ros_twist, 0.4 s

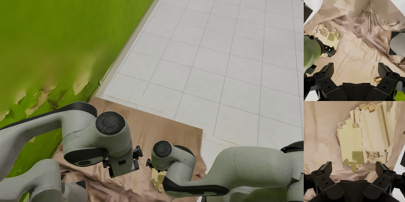R 136 -66 168, 1 -2 -100, -22 -97 2, 85. L 98 88 435, -4 1 -100, -32 95 2, 85. Camera -91 -14 1173, 54 0 -84, 1 -100 1

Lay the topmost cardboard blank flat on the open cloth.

right_twist: {linear: {x: 0.002, y: 0.011, z: -0.111}, angular: {x: -0.03, y: -0.01, z: 0.15}}
right_gripper: {position: 0.085}
left_twist: {linear: {x: 0.000, y: 0.000, z: 0.085}, angular: {x: 0.00, y: 0.00, z: 0.00}}
left_gripper: {position: 0.085}
